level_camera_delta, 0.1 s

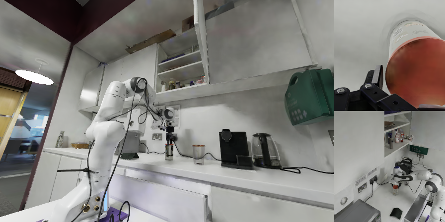R 26 22 1078, 0 100 0, 32 0 95, 88. Camera 545, -1 -26 96, 100 -4 0

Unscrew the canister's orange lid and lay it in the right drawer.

R499497499501500501500
